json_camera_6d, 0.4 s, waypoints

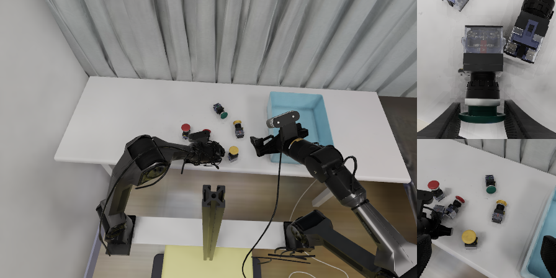R 183 -15 753, -35 -29 89, 91 -35 24, 101. L -29 72 1006, -18 13 98, 95 -24 21, 37. Camera 922, 1 -53 -85
{"right": {"position": [0.183, -0.015, 0.753], "rotation": [-0.237, -0.891, -0.386, 0.907, -0.345, 0.241], "gripper": 0.101}, "left": {"position": [-0.029, 0.072, 1.006], "rotation": [-0.260, -0.963, 0.077, 0.948, -0.239, 0.208], "gripper": 0.037}}

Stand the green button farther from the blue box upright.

{"right": {"position": [0.184, -0.015, 0.753], "rotation": [-0.235, -0.890, -0.391, 0.906, -0.346, 0.243], "gripper": 0.101}, "left": {"position": [-0.027, 0.053, 0.984], "rotation": [-0.016, -0.999, 0.038, 0.977, -0.008, 0.212], "gripper": 0.012}}
